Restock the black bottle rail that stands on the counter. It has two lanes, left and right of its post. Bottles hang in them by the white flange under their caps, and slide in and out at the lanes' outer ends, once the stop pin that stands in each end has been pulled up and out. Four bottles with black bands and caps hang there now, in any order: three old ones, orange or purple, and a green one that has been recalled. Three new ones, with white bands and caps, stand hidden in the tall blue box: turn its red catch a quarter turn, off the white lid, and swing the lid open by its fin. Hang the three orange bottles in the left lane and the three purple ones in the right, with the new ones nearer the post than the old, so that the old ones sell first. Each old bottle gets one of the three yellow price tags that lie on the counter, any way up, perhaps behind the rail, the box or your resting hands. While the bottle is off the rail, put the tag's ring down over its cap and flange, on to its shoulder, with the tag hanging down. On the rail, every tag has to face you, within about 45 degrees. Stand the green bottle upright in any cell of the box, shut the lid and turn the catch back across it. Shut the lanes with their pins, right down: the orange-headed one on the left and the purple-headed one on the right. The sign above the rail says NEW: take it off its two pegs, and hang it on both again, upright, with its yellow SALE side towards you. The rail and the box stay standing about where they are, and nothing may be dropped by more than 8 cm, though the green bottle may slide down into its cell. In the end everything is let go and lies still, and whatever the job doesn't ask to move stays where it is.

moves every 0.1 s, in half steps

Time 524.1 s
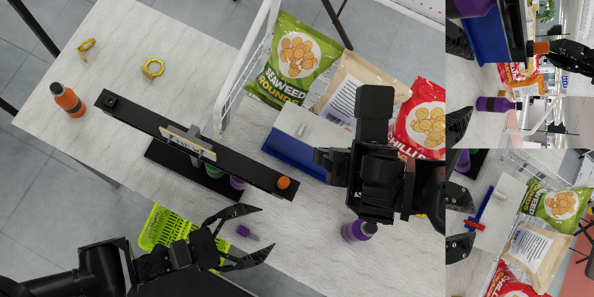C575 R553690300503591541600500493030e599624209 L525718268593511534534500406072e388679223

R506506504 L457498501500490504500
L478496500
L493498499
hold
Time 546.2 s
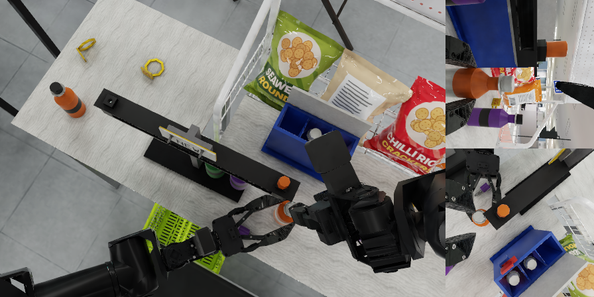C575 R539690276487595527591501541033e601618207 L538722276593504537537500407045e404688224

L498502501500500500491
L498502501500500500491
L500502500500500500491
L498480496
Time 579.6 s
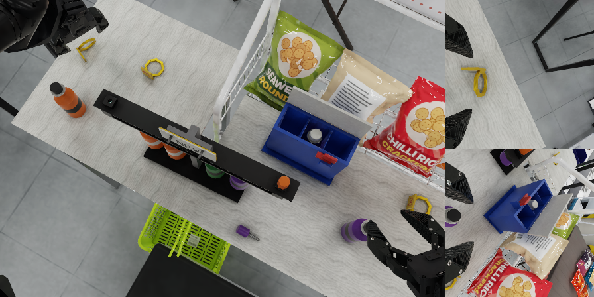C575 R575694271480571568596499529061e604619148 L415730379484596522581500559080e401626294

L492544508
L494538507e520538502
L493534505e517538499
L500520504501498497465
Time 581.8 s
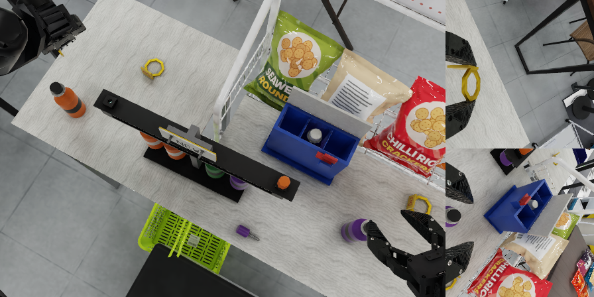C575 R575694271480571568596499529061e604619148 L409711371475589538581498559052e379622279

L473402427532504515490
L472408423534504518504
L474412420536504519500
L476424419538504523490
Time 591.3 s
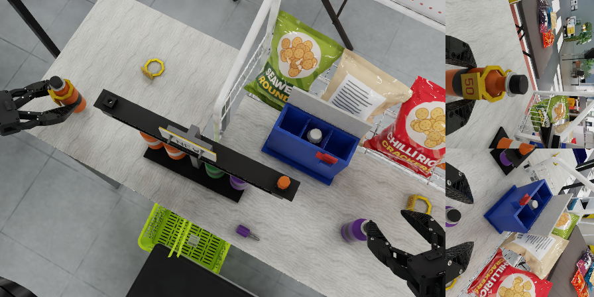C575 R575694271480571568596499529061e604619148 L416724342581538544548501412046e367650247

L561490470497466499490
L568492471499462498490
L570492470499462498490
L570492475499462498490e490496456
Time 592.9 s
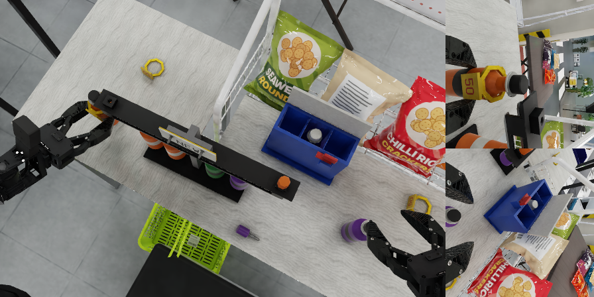C575 R575694271480571568596499529061e604619148 L435723334560537571576500435046e361641237

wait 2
L504498498
L508498494
L509500492
L509502492
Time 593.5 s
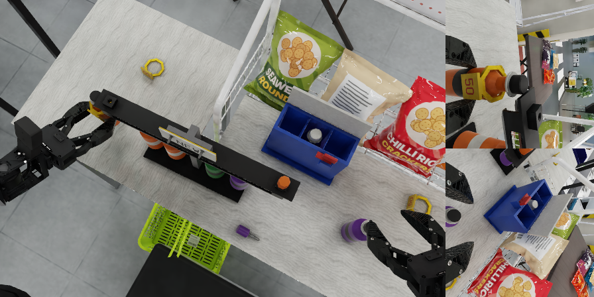C575 R575694271480571568596499529061e604619148 L437722334560537571576500435046e361641237

L511502491
L511502491
L512502493
L512502493
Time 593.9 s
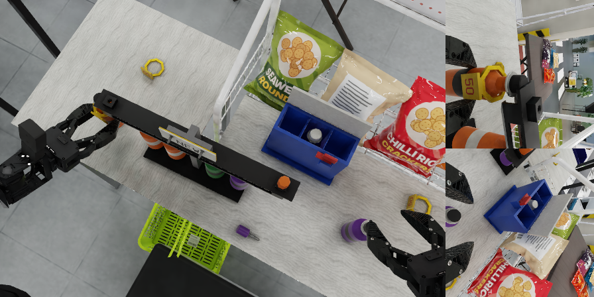C575 R575694271480571568596499529061e604619148 L439722332560537571576500435046e361641237

L512502493
L512502493
L508502494
L508502494
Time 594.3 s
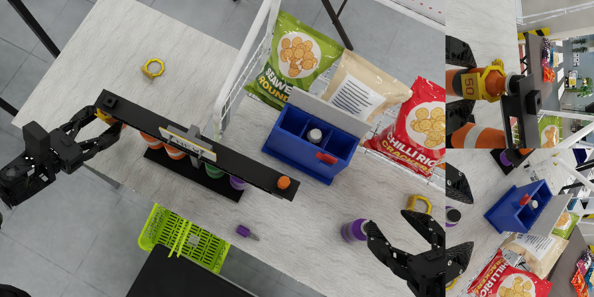C575 R575694271480571568596499529061e604619148 L441722331560537571576500435046e361641237

L510502493
L512502493
L512502493
L512502493
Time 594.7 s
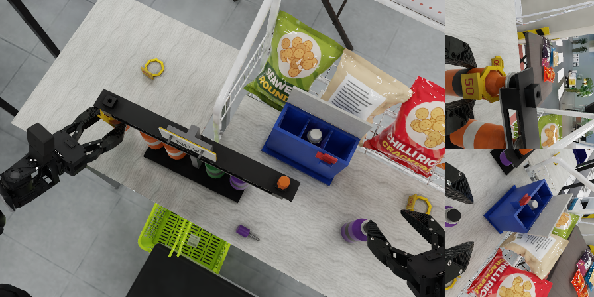C575 R575694271480571568596499529061e604619148 L443722330560537571576500435046e361641237

L512502493
L508502494
L505502496
hold
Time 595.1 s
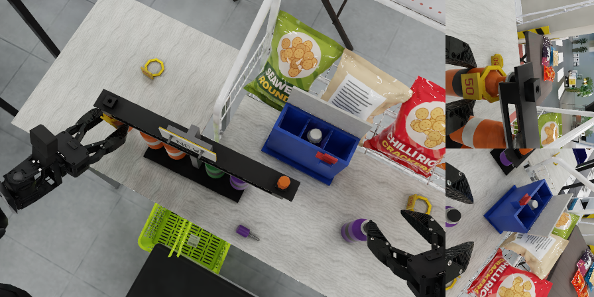C575 R575694271480571568596499529061e604619148 L444722330560537571576500435046e361642238

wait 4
L514502492
L528502484
L530500483
L525502487
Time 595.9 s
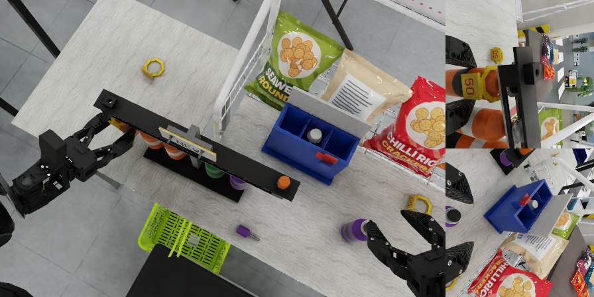C575 R575694271480571568596499529061e604619148 L449722327560537571576501435046e362643238

L514502492
L506500498
hold
hold
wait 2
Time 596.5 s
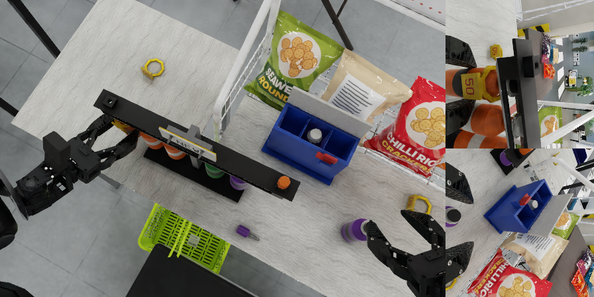C575 R575694271480571568596499529061e604619148 L450722327560537571576500435046e362644237

L497502499499500498514
L497500499499500498514
L486498488508500492511
L476496473516500487505
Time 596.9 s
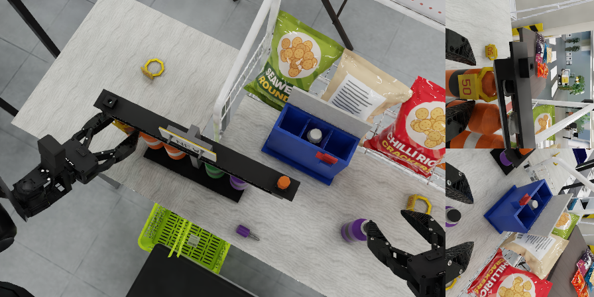C575 R575694271480571568596499529061e604619148 L449720325562530572575500434057e362646234

L465506458517498484500
L463502455518500481500
L473502436506508484488
L483502418493516490488
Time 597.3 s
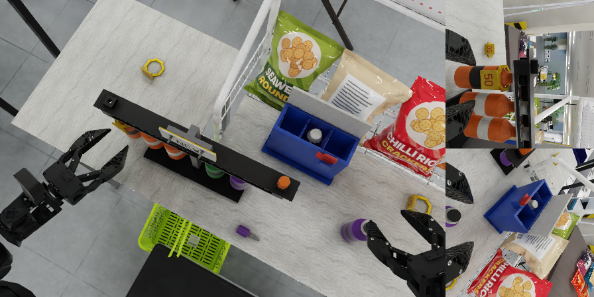C575 R575694271480571568596499529061e604619148 L444719314568516571572496431053e364651223

L510480407495520493490
L534460401499520494495e486464462
L563442408504520494500e492472460
L576438422507516495500
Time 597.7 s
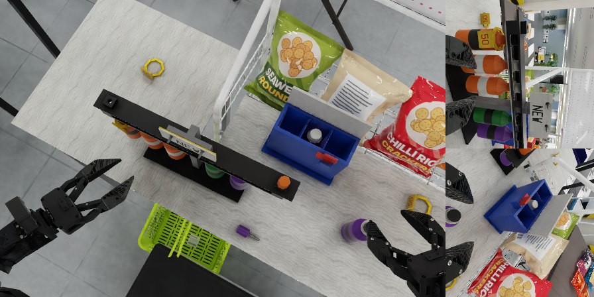C575 R575694271480571568596499529061e604619148 L453710295578513561562494422046e362645217

L592434439509516496500
L599438447509514496500
L608438458509514496500e509518485
L614444462508516494500e514532487
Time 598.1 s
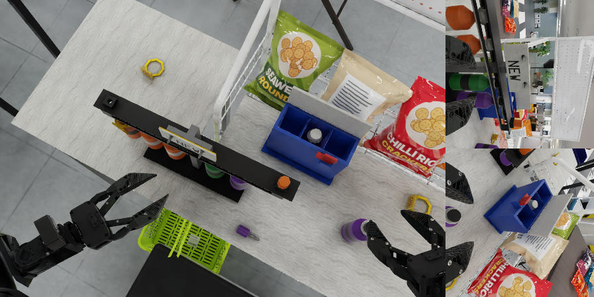C575 R575694271480571568596499529061e604619148 L474699285585508553553499415046e363646216

L619446473508516494500
L621456479507516495500
L627460483506518493500
L630470488504520494500e554588520
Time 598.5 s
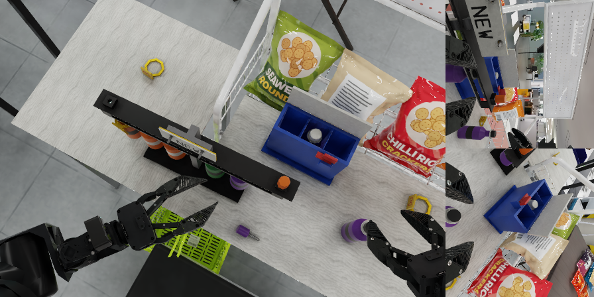C575 R575694271480571568596499529061e604619148 L500692281591504542542501409046e369658219

L617478494501520493500e560586518
L600482501501516491500
L568494501500512496500
L546498500499508498500
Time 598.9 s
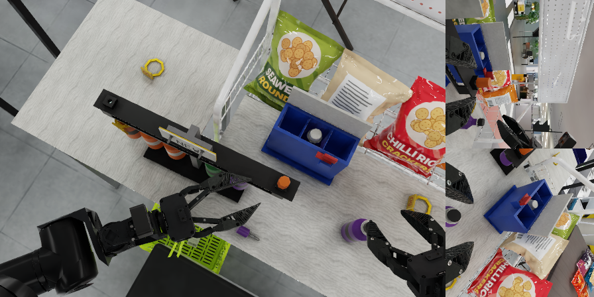C575 R575694271480571568596499529061e604619148 L517689281595501532532501405046e379671223

L522502500
L508502499
L501504497
L501504497
L501504497
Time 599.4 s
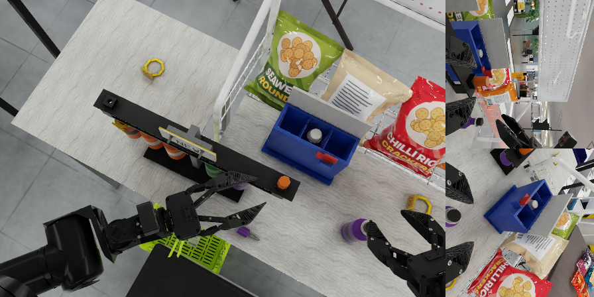C575 R575694271480571568596499529061e604619148 L519689281595501532532500405046e380673224

L501504497
hold
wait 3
L516500506
L532502515
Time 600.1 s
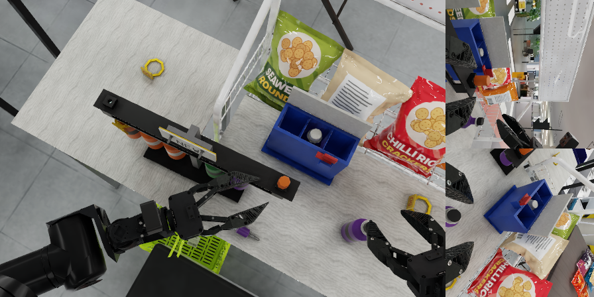C575 R575694271480571568596499529061e604619148 L521690281595501531531500405046e382675225

L540500518
L542498517
L536498513
L528498510
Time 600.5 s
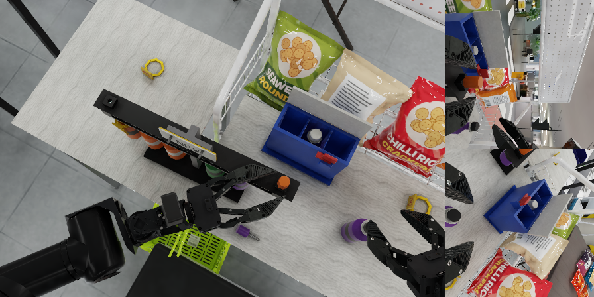C575 R575694271480571568596499529061e604619148 L529690285595501531531500405046e389680227

L515500505500500500464
L505500502500500500464
L500502500500500500472
L500502500500500500488
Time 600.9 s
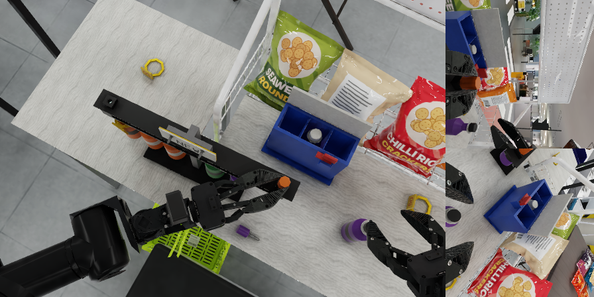C575 R575694271480571568596499529061e604619148 L530690285595500531531500405019e390681228

L500502500500500500491
L500502500500500500491
L500478500500500500491
L500454500
L496430502
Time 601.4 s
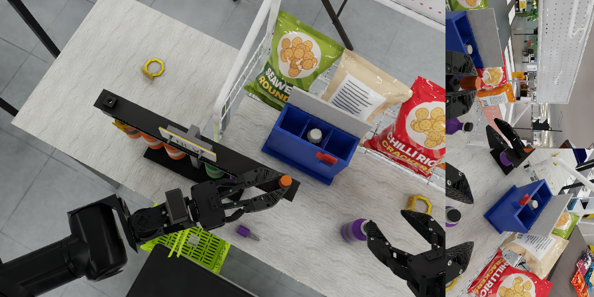C575 R575694271480571568596499529061e604619148 L530685285595501531531499405019e389680228

L493426505
L465428526503490501490
L441434545503482501490
L417438555503478501490e455464471
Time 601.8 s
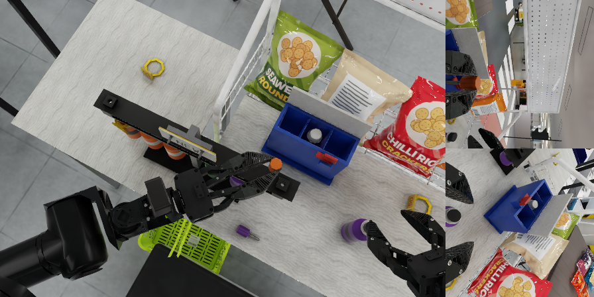C575 R575694271480571568596499529061e604619148 L522672291592502539539500408019e383675228

L403440563503476501490e452460459
L391444566504474500490
L388454563504472500490
L384468560504470498490
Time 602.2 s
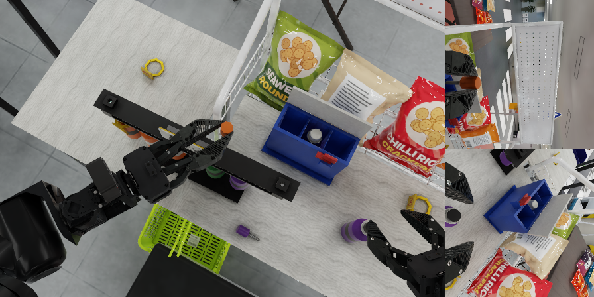C575 R575694271480571568596499529061e604619148 L500661304583500556556501417019e375666218

L379478558503470497490
L377498554501470497490
L377510554502468499490
L377530554500468500490e522490423
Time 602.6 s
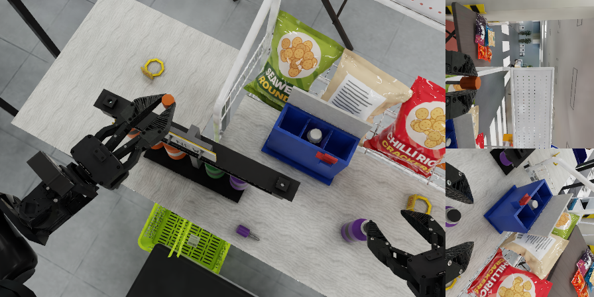C575 R575694271480571568596499529061e604619148 L476661315569497572572501431019e374660203

L379538552500470500490e528498434
L380550551498470501490
L384556549496472502490
L404554541496478502490
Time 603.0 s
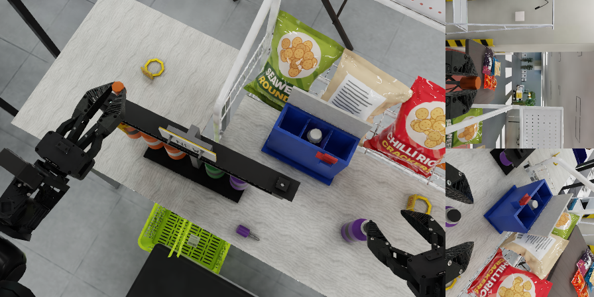C575 R575694271480571568596499529061e604619148 L453671325554499584584500446019e378661194

L421550534496480502490
L455540521498488501490
L481532510
L496518502
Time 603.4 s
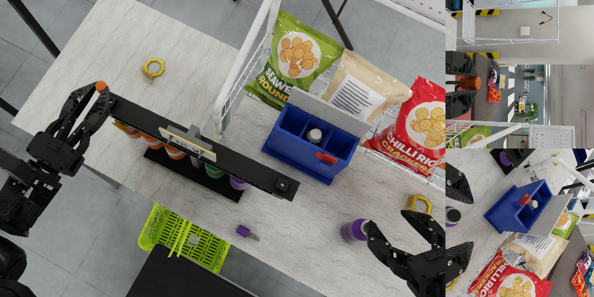C575 R575694271480571568596499529061e604619148 L444679329547501588588499453019e380663193

L498506501
hold
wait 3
L498508496
L499518494
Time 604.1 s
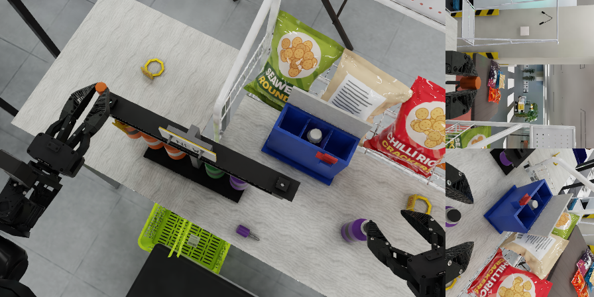C575 R575694271480571568596499529061e604619148 L444681328547500588588500453019e381663193

L500528496
L499530498
L500536500
L500540500e499508513
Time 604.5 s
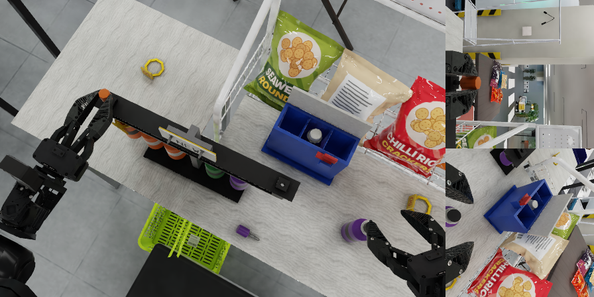C575 R575694271480571568596499529061e604619148 L444687328547500588588500453019e383665193

L500524500e494502511
L502510499
hold
hold
